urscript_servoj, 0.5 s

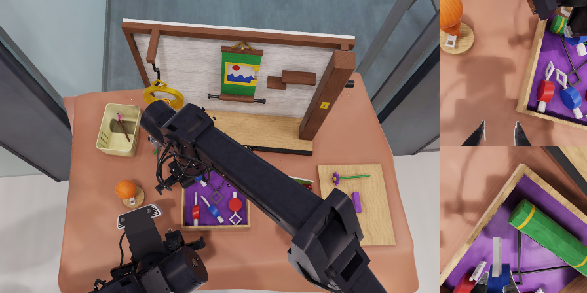R joints 46 143 130 -73 3 10, 357 46 74, 5 0 -100, 59 -81 2, 14. L joints -59 82 38 -24 -35 -70, 227 108 97, 61 3 -79, 26 -95 16, 21. Camera 126 -3 813, 37 0 -93, -3 -100 -1
servoj([0.7989, 2.4890, 2.2678, -1.2675, 0.0539, 0.1659]) # right
rq_move(213) # right
servoj([-1.0324, 1.4279, 0.6603, -0.4133, -0.6080, -1.2303]) # left
rq_move(192) # left

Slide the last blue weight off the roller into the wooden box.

servoj([0.7959, 2.5495, 2.3504, -1.3496, 0.0412, 0.1499]) # right
rq_move(255) # right
rq_move(194) # left
